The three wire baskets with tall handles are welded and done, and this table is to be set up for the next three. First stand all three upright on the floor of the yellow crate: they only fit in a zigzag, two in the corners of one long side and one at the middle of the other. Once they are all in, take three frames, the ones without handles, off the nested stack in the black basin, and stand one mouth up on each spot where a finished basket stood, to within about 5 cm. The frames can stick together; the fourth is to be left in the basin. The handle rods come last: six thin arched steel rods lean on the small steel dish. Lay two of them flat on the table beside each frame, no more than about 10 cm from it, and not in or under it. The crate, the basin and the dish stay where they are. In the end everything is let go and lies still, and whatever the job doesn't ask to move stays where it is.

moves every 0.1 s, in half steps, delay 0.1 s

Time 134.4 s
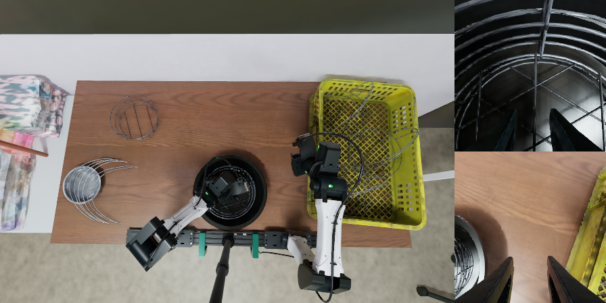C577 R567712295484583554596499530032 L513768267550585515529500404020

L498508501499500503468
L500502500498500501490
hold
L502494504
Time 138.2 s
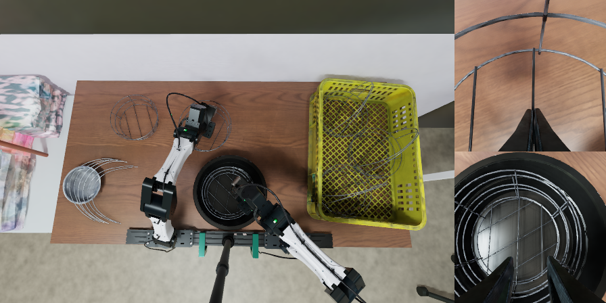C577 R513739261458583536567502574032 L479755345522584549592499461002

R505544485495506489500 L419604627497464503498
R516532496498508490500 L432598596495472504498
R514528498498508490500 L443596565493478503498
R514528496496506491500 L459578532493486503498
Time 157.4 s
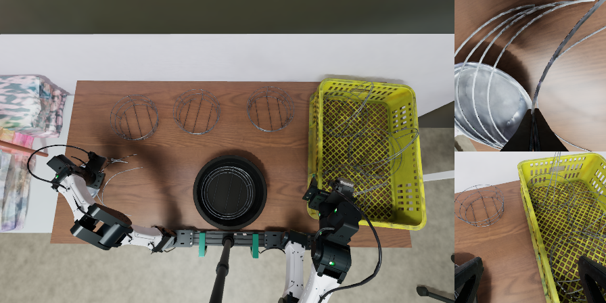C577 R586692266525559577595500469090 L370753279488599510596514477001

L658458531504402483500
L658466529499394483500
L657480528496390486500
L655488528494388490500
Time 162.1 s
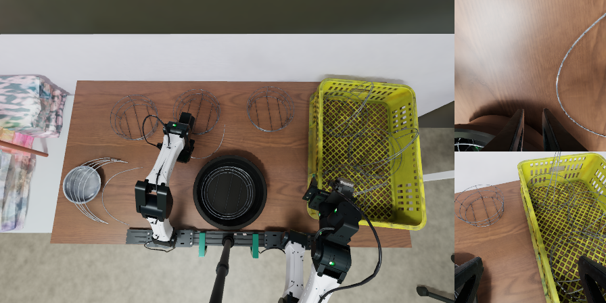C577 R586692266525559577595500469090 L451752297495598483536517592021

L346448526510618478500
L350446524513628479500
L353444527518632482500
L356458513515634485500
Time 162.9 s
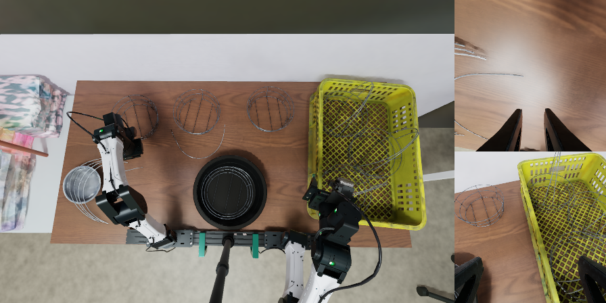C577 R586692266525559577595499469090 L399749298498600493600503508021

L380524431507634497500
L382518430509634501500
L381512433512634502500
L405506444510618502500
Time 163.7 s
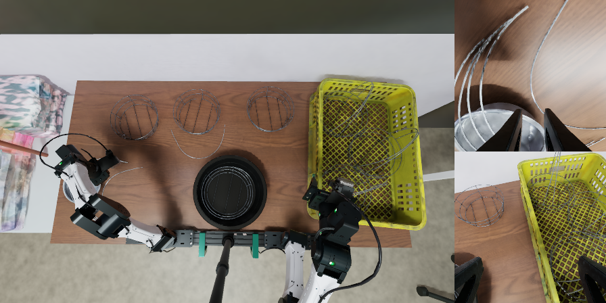C577 R586692266525559577595499469090 L369758281495600499563503423021

L499498503505512496500
L499498503505506496500
L499498503505504496500
hold
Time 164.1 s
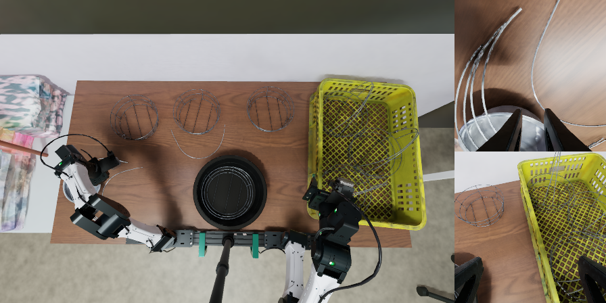C577 R586692266525559577595499469090 L370758282495600501559503420021

hold
hold
hold
L496496502
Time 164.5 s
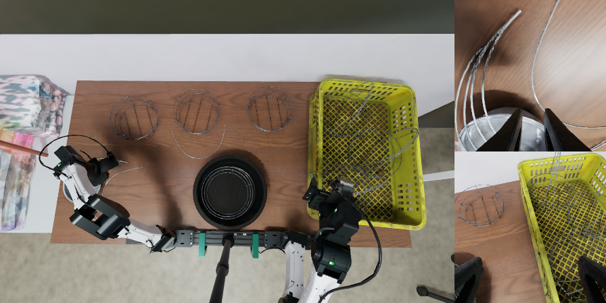C577 R586692266525559577595499469090 L370758282497600502559503419021

L496496502
L496510502
L497524503
L500550500
L508578492
L514584488494500496500
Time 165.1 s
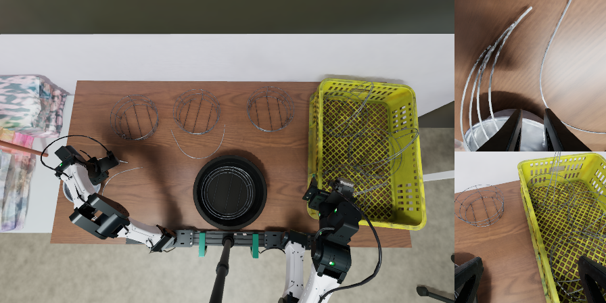C577 R586692266525559577595499469090 L368763284494600504559507420021

L514578488493500494500
L512552488496500495500
L511536491
L511522491
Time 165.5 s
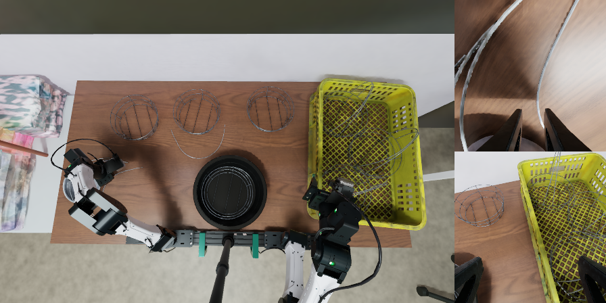C577 R586692266525559577595499469090 L368772283495600503559505419021

L510516492
L511514491
L511514491
L511512491
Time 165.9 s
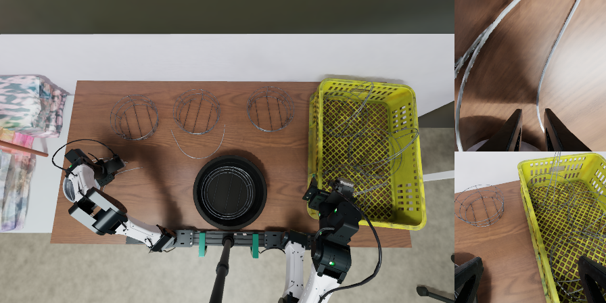C577 R586692266525559577595499469090 L369773283496600503559505419021

L508508492
L503504497
hold
L500504500
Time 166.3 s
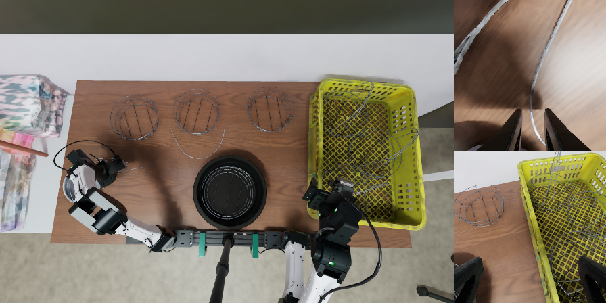C577 R586692266525559577595499469090 L369774282496600502559504419021

L500508500
L502510499
L502512499
L502512499
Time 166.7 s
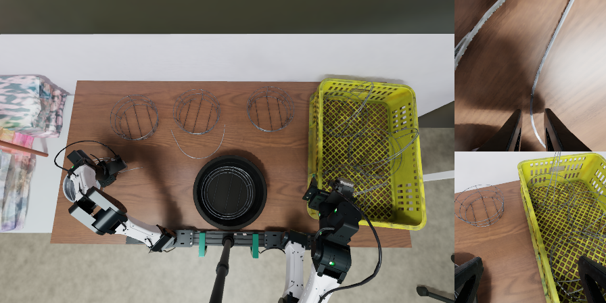C577 R586692266525559577595499469090 L369775282496600502559504419021

L500512500
L502512499
L500512500
L502510499
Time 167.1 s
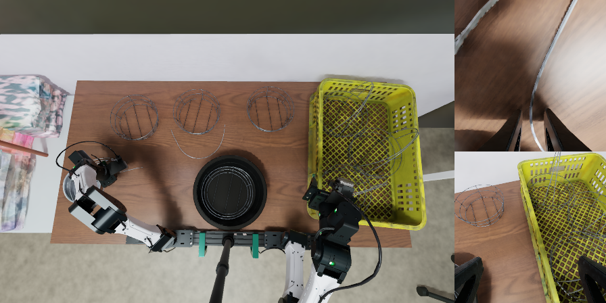C577 R586692266525559577595499469090 L369777282496600502559504419021

L500500500
hold
L500498500
L500496500
L500494500
L500492500
L498490501
L499488503
L499486503
L497484503
L497484503
L495484504
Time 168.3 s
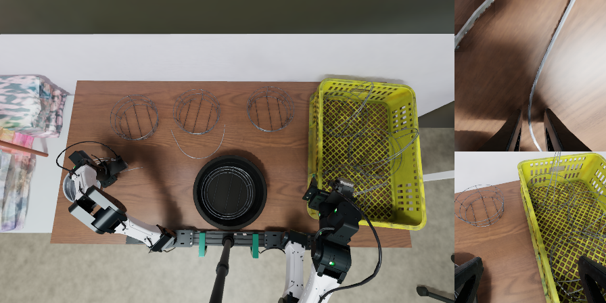C577 R586692266525559577595499469090 L370777281497600502559503419021

L494486507
L494488507
L492488508503500503495
L492488508503500503495
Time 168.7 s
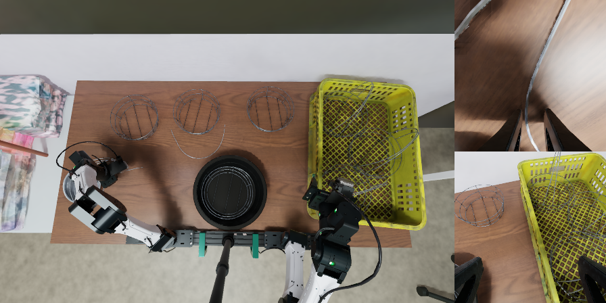C577 R586692266525559577595499469090 L370777281497600501559503419019

L492488508503500503492
L492488508503500503493
L492488508503500503494
L492488508503500503495
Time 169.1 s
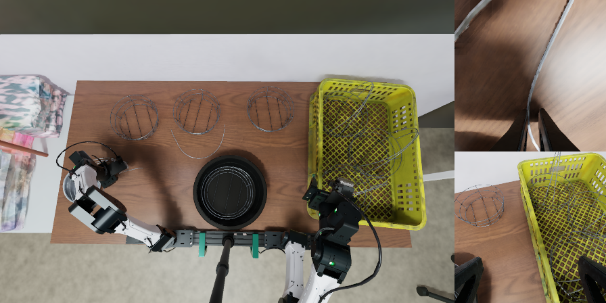C577 R586692266525559577595499469090 L370777282497600502559503419006

L492490508503500503495
L495492504
L497494503
L496494502
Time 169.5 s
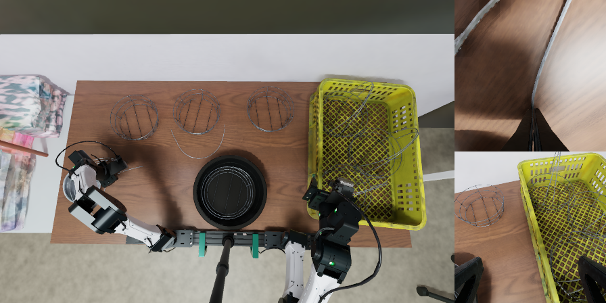C577 R586692266525559577595499469090 L370777282497600502559503419001

L500488506
L506482508
L514466514
L523452519
L523428523
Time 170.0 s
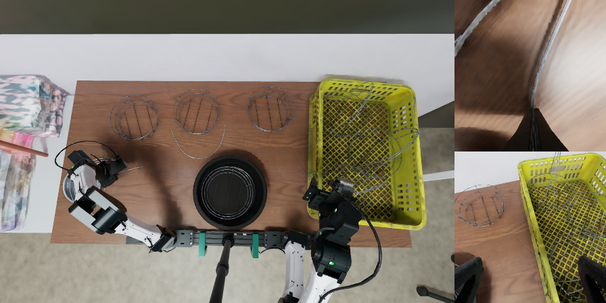C577 R586692266525559577595499469090 L371774282498600501559502419001

L523412525504500505500
L517420521504498505500
L511434517504498505500
L509464511
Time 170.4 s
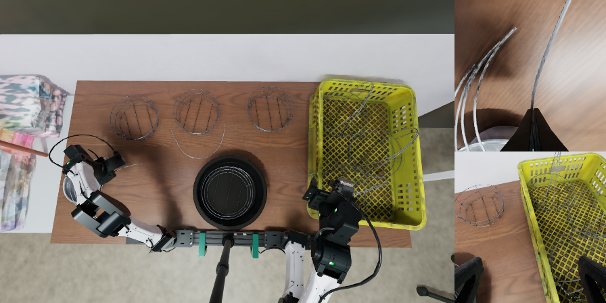C577 R586692266525559577595499469090 L373762284497600502558504419001

L509482507
L509492507
L509492507
L509492507
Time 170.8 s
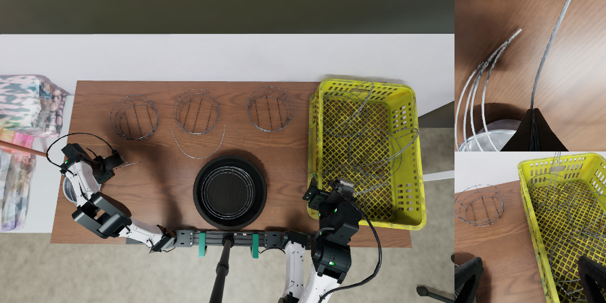C577 R586692266525559577595499469090 L373760285497600503559504419000

L509492505
L506492504
L503494501
hold
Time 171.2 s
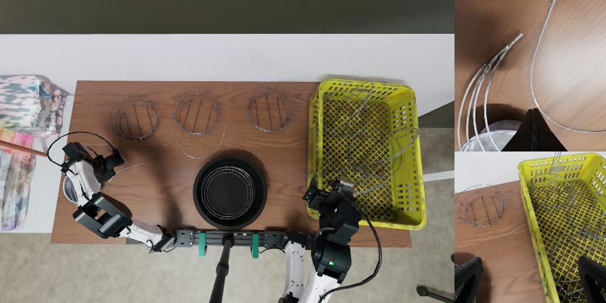C577 R586692266525559577595499469090 L374759285496600503559505419000

hold
hold
L492508492498490501516
L486514488497482499516
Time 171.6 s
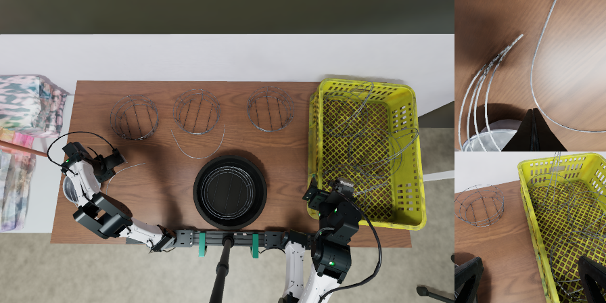C577 R586692266525559577595499469090 L374759285496600503560505420011

L475530476495466498509
L465546467494456496500
L461566464493454494500
L466584465491460493500
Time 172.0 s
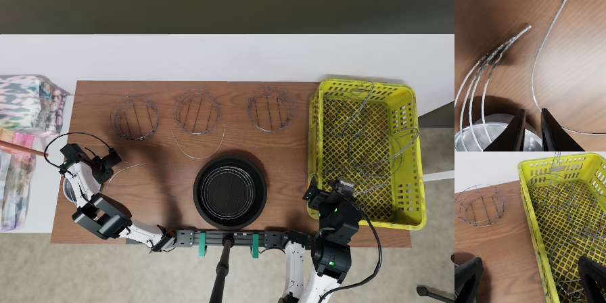C577 R586692266525559577595499469090 L370760284495600504572507431015

L483592470487472490500
L495590474487482490500
L502580473489490489500
L505570472489494489500
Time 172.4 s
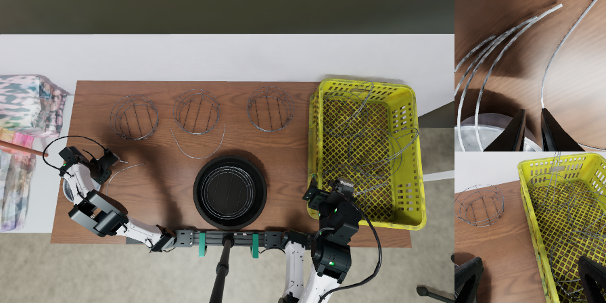C577 R586692266525559577595499469090 L366768284494600503579506439015

L507558471489496489500
L508554473490496491500
L508550473490496491500
L510550472490496491500
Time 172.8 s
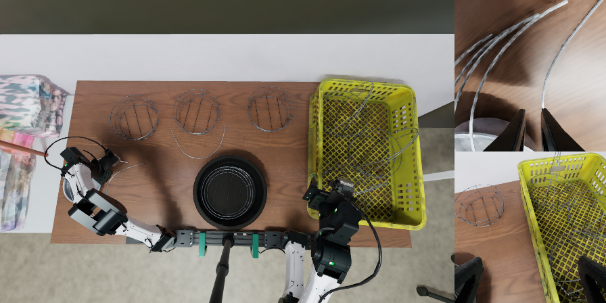C577 R586692266525559577595499469090 L366768284495600503579506439015

L508548473490496491500
L508548473490496491500
L505538476491498493500
L503524486494498496500
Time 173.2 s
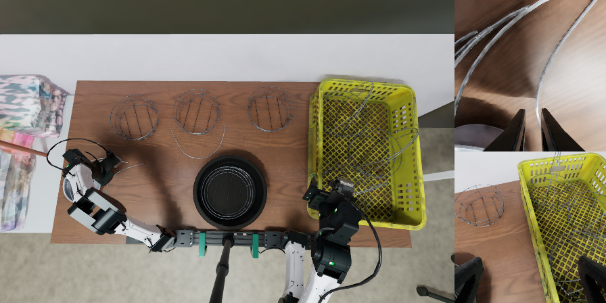C577 R586692266525559577595499469090 L367774280498600499580501440015

L500508494
hold
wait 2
L500506500
L500512500
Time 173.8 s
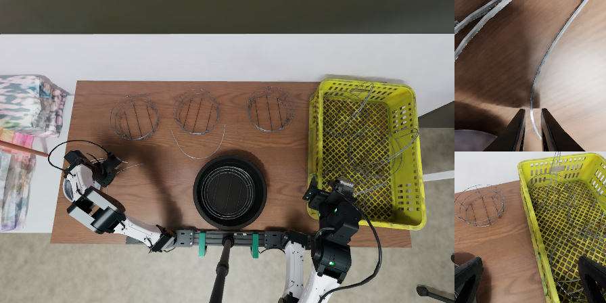C577 R586692266525559577595499469090 L367775280498600499580501440015

L500518500
L502520499
L502516499
L502512499
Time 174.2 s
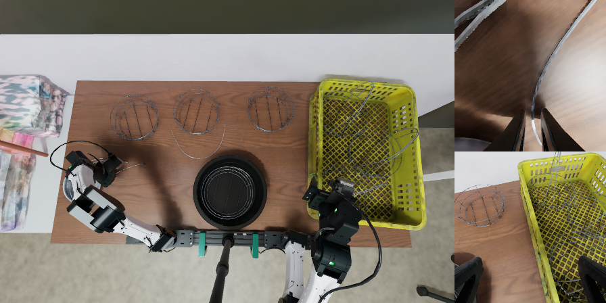C577 R586692266525559577595499469090 L367777280498600499580501440015

L500508500
L502508499
L502508499
L502508499
L502508499
L500508500
L502508499
L502508499
L502508499
L502508499
L502508499
L502508499
L502508499
L502508499
L502508499499500498495
L500508500499500498495
L500508500499500498494
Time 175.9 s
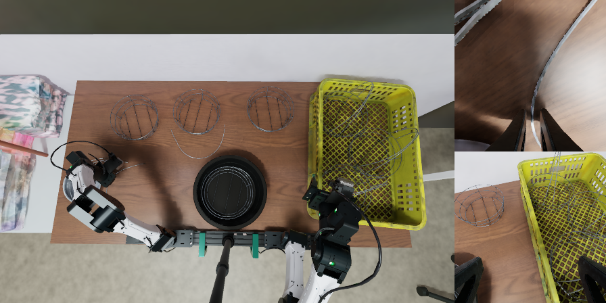C577 R586692266525559577595499469090 L367777280498600499580501440011

L500508500500500500495
L499508503500500500495
L500508500499500498495
L500508500
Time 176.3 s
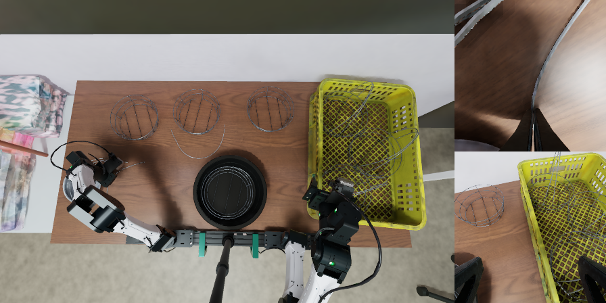C577 R586692266525559577595499469090 L367777280498600499580501440001

L500508500
L500508500
L500508500
L500508500499500498506
L500508500
L500508500
L500508500
L500508500
L500508500
L500502500
L502494499
L502478499
L503460501
L501436502
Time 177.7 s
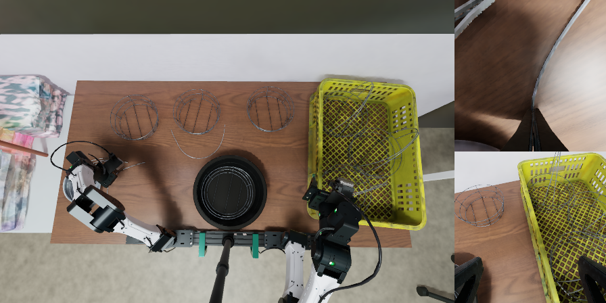C577 R586692266525559577595499469090 L369777278501600496580497441001

L493412509507500506500
L485404517511500511500
L483402520512500514500
L480416524515500515500
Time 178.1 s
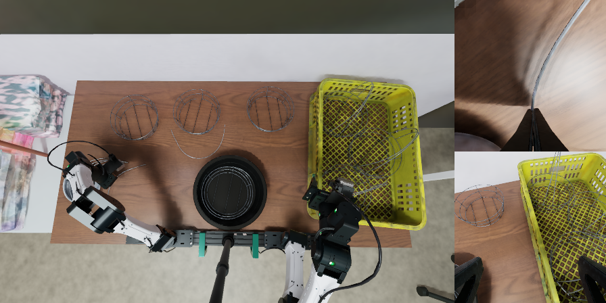C577 R586692266525559577595499469090 L371772277504600493580493441001

L481432521512500514500
L484444518511500511500
L485446517511500511500
L485446517511502511500
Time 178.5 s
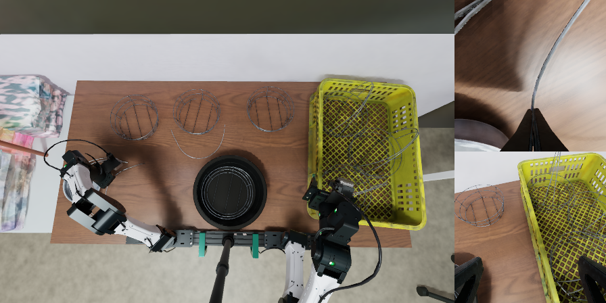C577 R586692266525559577595499469090 L370770277503600494580494441001

L485448517511502511500
L487454516511500511500
L492470512508500508500
L498488505
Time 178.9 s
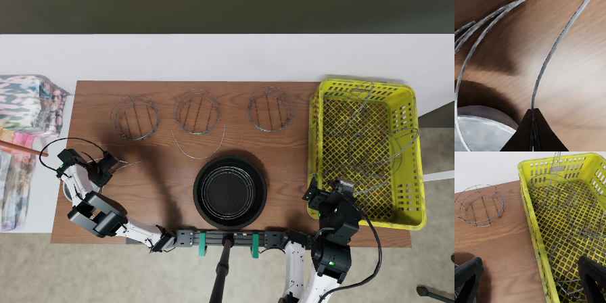C577 R586692266525559577595499469090 L368763279498600499580501441001

hold
hold
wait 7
L522494506499490498500
L543486510499480498500
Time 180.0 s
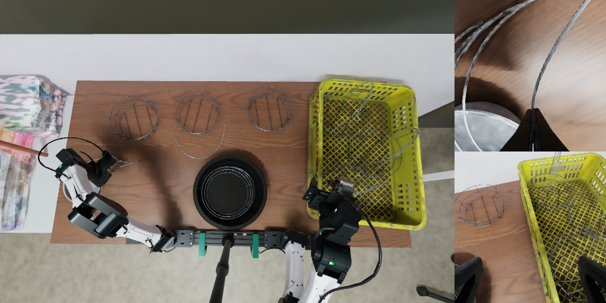C577 R586692266525559577595499469090 L368763279498600499581501441001

L588466519499456498500
L626450525502438499500
L653446523501416497500
L656450519500400496500
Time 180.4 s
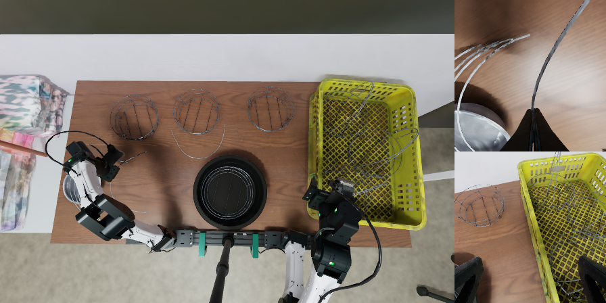C577 R586692266525559577595499469090 L384754285497600501592503460001

L654464516497388493500
L652474516497380493500
L654500516495378493500
L655518513495376493500
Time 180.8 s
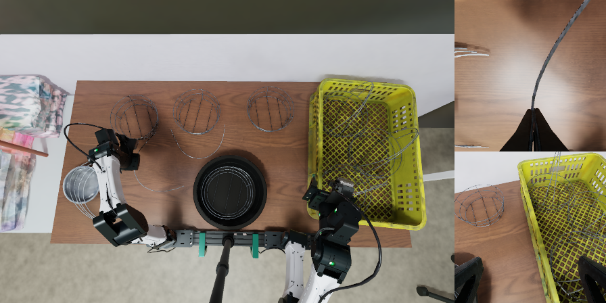C577 R586692266525559577595499469090 L414746292499600501599501514001

L656536510493378494500
L652544512493378494500
L650546517495380498500
L650552515492384497500
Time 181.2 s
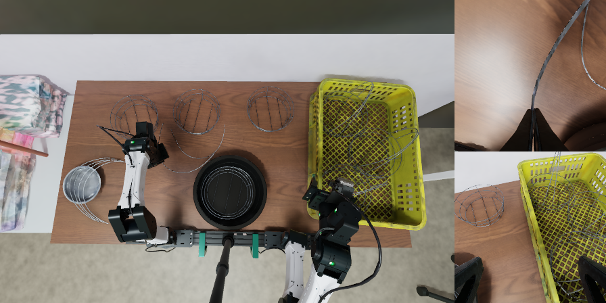C577 R586692266525559577595499469090 L438748296501600503583498556001

L630572511488394496500
L612582514488404498500
L565600510492430501500
L529616503493452503500
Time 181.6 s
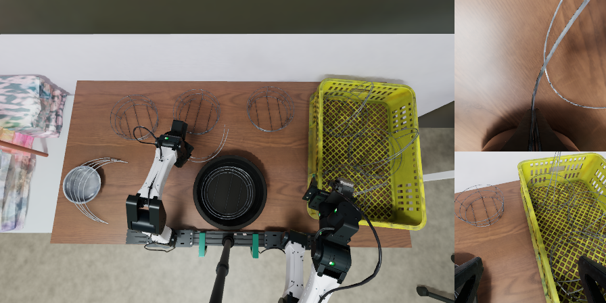C577 R586692266525559577595499469090 L460758299504600502552496585001

L503616486489472505500
L491612467483484507500
L489586468485492506500
L488564470487496505500
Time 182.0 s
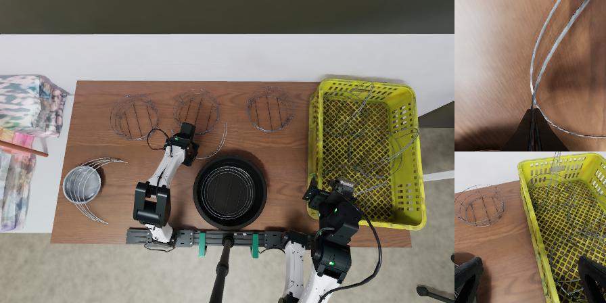C577 R586692266525559577595499469090 L462770301504600503542495590001

L488548472487498505500
L490542472487498505500
L490540472487498505500
L490538472487498505500
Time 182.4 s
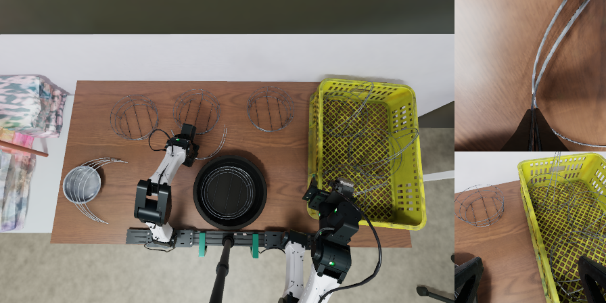C577 R586692266525559577595499469090 L462772301504600503542495591001

L490538472489500505500
L489536474489500505500
L491530478492500506500
L495516487495500504500
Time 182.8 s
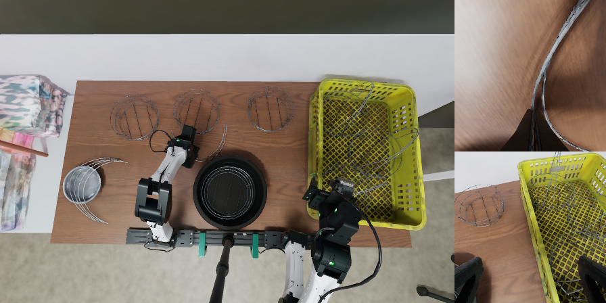C577 R586692266525559577595499469090 L461776298503600499542500591001

L496506495499500503514
L496502500499500503511
L496502500499500503505
hold
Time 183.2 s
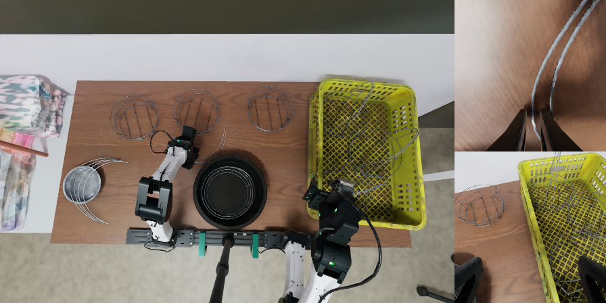C577 R586692266525559577595499469090 L460776297502600498542501591012

hold
hold
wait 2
L499476503
L498454505
